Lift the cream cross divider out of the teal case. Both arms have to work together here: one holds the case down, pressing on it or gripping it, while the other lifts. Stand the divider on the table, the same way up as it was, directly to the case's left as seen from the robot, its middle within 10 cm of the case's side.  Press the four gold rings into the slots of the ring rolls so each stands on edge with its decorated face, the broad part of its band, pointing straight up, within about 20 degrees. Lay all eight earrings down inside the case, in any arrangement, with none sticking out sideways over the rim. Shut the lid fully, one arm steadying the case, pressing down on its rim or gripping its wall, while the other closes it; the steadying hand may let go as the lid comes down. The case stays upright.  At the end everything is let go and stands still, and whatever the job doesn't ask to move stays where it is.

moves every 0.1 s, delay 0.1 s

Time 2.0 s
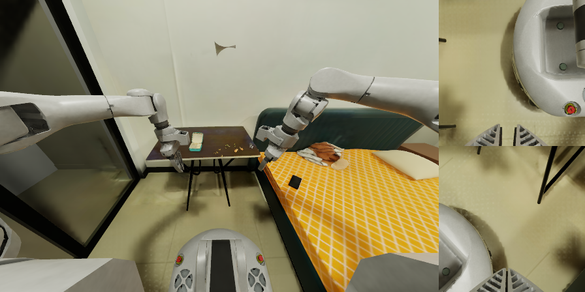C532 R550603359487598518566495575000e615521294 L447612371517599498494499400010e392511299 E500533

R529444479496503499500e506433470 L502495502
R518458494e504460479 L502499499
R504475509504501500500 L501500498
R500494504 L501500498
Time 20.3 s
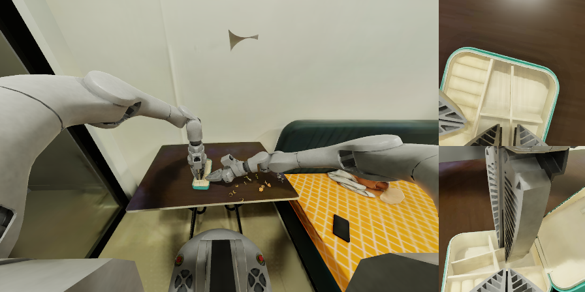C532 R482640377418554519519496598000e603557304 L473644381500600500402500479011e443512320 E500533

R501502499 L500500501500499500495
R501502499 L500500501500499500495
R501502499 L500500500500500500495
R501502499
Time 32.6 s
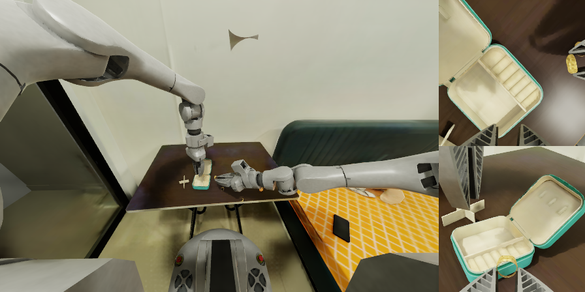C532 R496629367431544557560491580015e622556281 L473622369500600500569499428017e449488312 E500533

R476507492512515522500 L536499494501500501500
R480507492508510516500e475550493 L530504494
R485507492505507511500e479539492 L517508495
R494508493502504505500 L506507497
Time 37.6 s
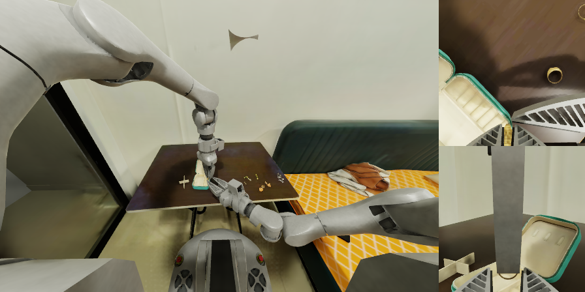C532 R491631361432518571572496569025e618570274 L484627368501600500568500427007e459490312 E500533

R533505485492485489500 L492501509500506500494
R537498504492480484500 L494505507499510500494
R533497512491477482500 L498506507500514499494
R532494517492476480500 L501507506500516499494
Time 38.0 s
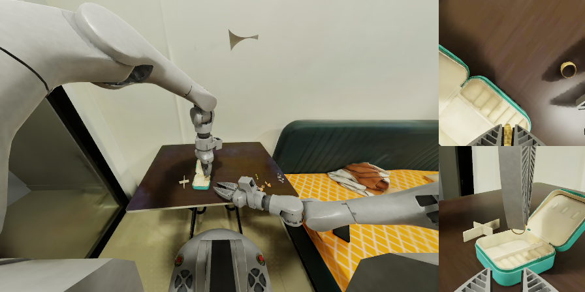C532 R501632357420543543545495589025e625557275 L482629372501600500555500417007e458492313 E500533

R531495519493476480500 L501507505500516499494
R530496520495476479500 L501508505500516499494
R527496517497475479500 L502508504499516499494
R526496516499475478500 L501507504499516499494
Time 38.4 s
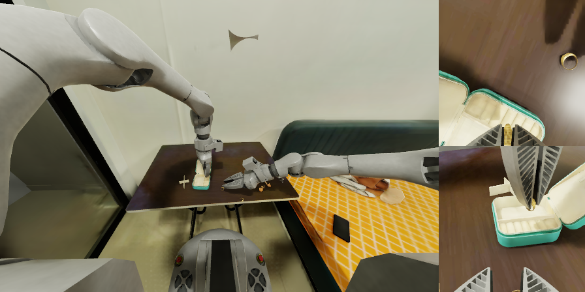C532 R512632362427568510507494600025e620547288 L481632375501600500534499406007e458493313 E500533

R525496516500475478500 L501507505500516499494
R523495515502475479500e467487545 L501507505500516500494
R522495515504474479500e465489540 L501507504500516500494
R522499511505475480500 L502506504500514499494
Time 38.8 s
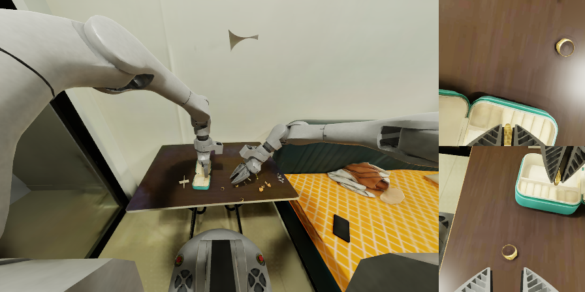C532 R522632366449585491473494596025e610541303 L481634378501600500515500401007e458495314 E500533

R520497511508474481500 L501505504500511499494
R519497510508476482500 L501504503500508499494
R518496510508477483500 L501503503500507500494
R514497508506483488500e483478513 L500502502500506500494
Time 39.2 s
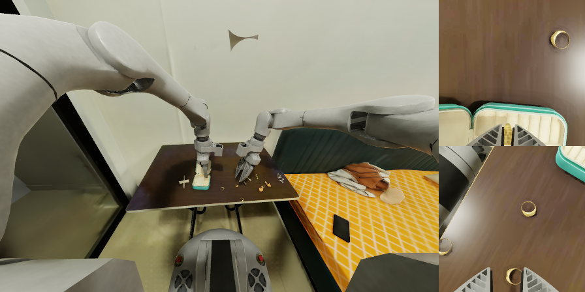C532 R530631369477597488440495580025e600535312 L482636379502600500501500400007e458496315 E500533

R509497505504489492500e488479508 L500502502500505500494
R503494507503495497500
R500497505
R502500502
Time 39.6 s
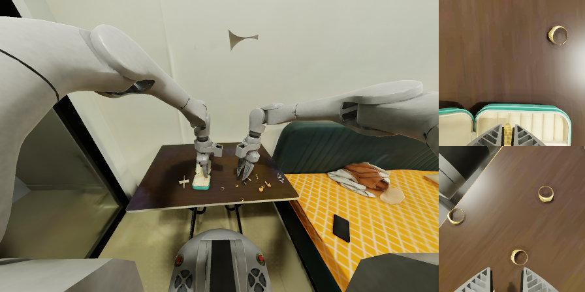C532 R532630370484598489432497573025e596530315 L482637380502600500497500400007e458497315 E500533

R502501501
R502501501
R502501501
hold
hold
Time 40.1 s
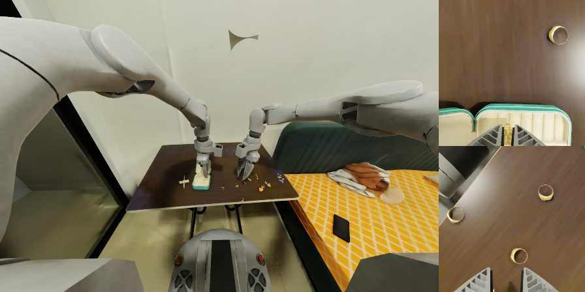C532 R532631371484598490432497573025e596530315 L482637380502600500497500400007e458497315 E500533

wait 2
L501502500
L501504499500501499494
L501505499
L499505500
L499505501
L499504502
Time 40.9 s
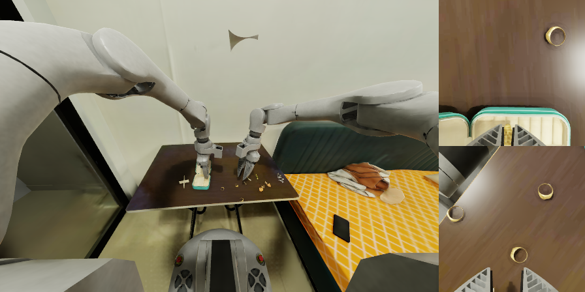C532 R532631371484598490432497573025e596530315 L482639379503600499496499400007e458498316 E500533

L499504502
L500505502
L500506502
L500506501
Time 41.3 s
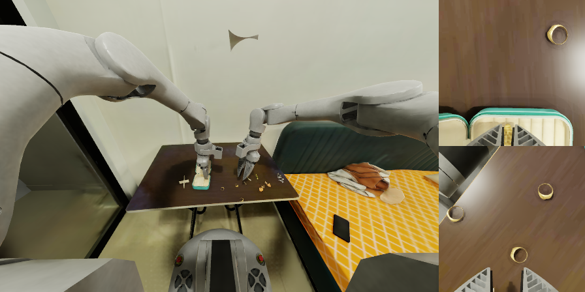C532 R532631371484598490432497573025e596530315 L482640379503600499496499400007e458499316 E500533

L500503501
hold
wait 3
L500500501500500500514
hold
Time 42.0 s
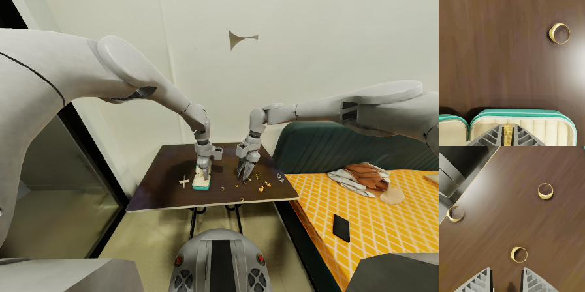C532 R532631371484598490432497573025e596530315 L482641380503600500496500400008e458500316 E500533

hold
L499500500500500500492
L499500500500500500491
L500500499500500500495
